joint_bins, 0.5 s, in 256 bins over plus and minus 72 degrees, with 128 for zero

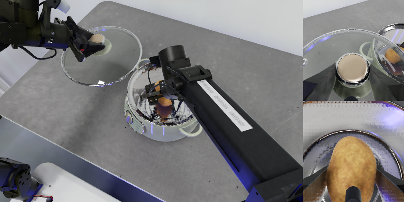R joints 43 128 110 -41 2 -1, 415 68 92, 37 32 -87, 66 -75 1, 59. L joints 12 77 66 -28 33 25, 392 271 244, 71 -43 -55, -52 -86 1, 45. Camera 86 -41 606, 47 22 -85, 43 -90 0

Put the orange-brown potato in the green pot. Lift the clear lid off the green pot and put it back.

128 129 123 134 128 127 221 128 128 128 128 128 128 0
